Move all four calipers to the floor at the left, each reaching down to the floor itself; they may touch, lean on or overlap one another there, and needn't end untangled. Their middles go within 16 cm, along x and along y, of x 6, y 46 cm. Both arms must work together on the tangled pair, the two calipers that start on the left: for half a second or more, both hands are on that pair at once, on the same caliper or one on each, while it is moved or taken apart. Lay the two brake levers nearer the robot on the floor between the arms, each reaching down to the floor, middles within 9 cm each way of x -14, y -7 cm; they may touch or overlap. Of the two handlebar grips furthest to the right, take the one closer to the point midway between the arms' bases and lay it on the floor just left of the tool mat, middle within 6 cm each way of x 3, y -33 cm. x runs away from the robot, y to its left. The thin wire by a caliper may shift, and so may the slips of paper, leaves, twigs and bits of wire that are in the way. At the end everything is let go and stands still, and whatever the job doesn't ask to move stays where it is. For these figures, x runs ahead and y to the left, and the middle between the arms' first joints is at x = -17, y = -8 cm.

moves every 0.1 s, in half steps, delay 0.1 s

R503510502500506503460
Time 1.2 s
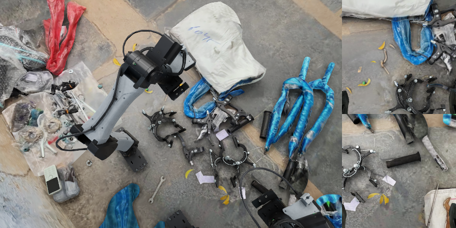C574 R580691232536589527561500421099 L504691334535590527559500420098

R508520503501514506460
R514538505499528512467
R519552509499540514489
R525564510500548517494
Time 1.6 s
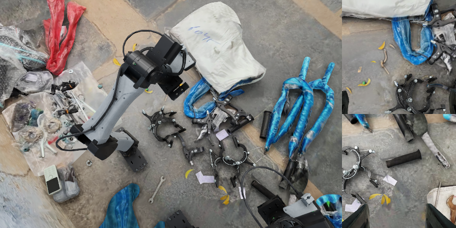C574 R581694233534590525556502417052 L504691334535590527559500420098

R527568510501556518500
R530566510501558518500
R530564510501560518500
R530564510500560517500
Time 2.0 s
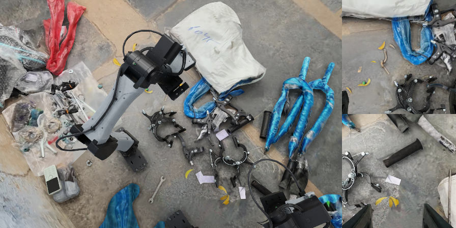C574 R584706234528595516532507405049 L504691334535590527559500420098

R529566508500560517500
R526568509500560517500
R524568508500560517500
R524568508499560519500
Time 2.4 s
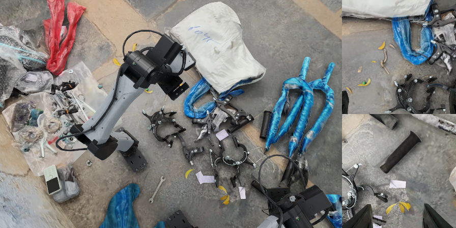C574 R588715236523597510508508401049 L504691334535590527559500420098

R523568509499560519500
R521568508497560520500
R520568507496560519500
R518566506496558519500
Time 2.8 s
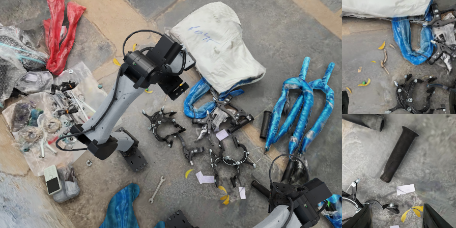C574 R592726238514599504480507402049 L504691334535590527559500420098

R518560506497554518500
R514542505499544512500
R514530505500538510500
R511522505501534508500
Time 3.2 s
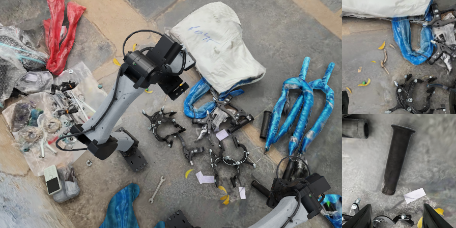C574 R595736239506600500457503410049 L504691334535590527559500420098

R509522504500530510500
R508520503499526509500
R507516500500522507500
R507512500500520507500
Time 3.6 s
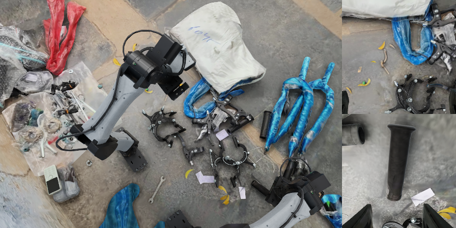C574 R596741241502600500446501416049 L504691334535590527559500420098

R506512499500520507500
R506514499499520509500
R504514498499518509500
R502508497498512506500
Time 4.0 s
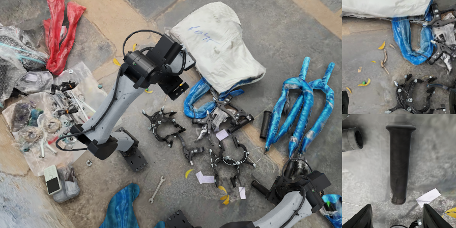C574 R597743241500600500441500420049 L504691334535590527559500420098

R501502496499508504500
R499498494498506503500
R499498494498506503500
R499498494498506503500
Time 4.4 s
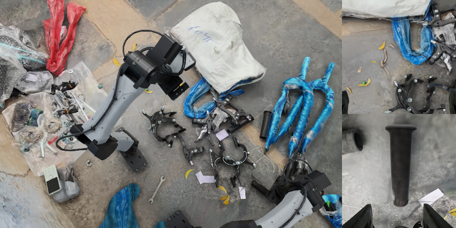C574 R597744241500600501438500421049 L504691334535590527559500420098

R499498494498504503500
R498498493
R495500494
R495502494
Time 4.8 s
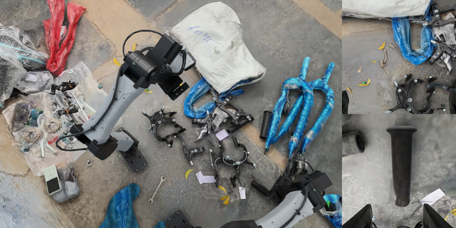C574 R598743241500600500437500422049 L504691334535590527559500420098

R495502496
hold
hold
hold
